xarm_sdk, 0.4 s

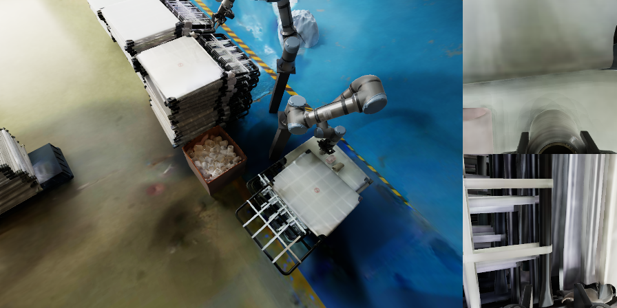R 619 -364 881, 52 24 -82, 63 54 56, 39. L -323 414 406, -2 -2 -100, 63 -78 0, 47. Camera 388 1268 1934, 2 -45 -89, -100 -7 2
right.set_servo_cartesian([619.5, -364.2, 880.7, 145.7, 7.3, 125.4])
right.set_gripper_position(374)
left.set_servo_cartesian([-322.7, 413.6, 406.4, 179.9, 1.9, 38.9])
left.set_gripper_position(456)

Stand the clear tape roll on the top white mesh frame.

right.set_servo_cartesian([619.4, -364.2, 880.4, 145.8, 7.2, 125.4])
right.set_gripper_position(373)
left.set_servo_cartesian([-323.8, 412.2, 394.9, 179.9, 1.9, 39.2])
left.set_gripper_position(61)
